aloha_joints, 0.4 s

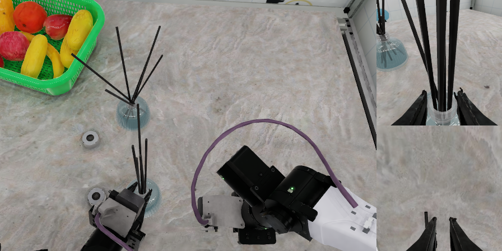R joints 46 68 36 -51 0 -46, 136 -171 43, 9 9 -99, 100 -1 9, 13. L joints -80 102 11 72 -48 -14, 180 24 74, 85 -48 -21, -50 -87 -1, 28. Camera 4 -5 708, 45 -9 -89, -3 -100 9
[-1.400, 1.772, 0.197, 1.251, -0.839, -0.241, 0.31, 0.805, 1.188, 0.625, -0.885, -0.007, -0.801, 0.14]

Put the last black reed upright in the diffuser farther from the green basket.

[-1.400, 1.772, 0.197, 1.251, -0.839, -0.241, 0.20, 0.801, 1.189, 0.620, -0.916, -0.006, -0.800, 0.14]
